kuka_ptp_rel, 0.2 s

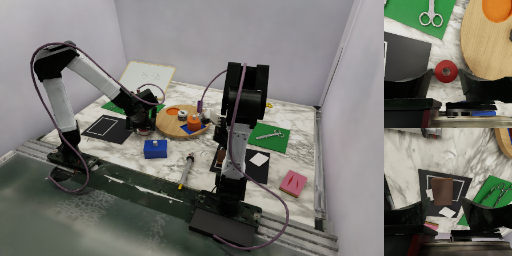R joints 9 86 53 -57 -20 -95, 237 -243 67, -6 33 -94, 97 24 3, 88. L joints -46 91 39 -13 -36 -54, 265 150 19, 65 19 -74, 29 -96 1, 77. Camera -473 -370 673, 75 29 -59, 37 -93 0

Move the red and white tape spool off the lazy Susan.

R: PTP_REL {A1 0.29, A2 -0.06, A3 -0.01, A4 0.18, A5 0.36, A6 0.55}
L: PTP_REL {A1 -0.02, A2 -0.17, A3 0.21, A4 -0.06, A5 -0.09, A6 0.10}
L: GRIP(79.9)
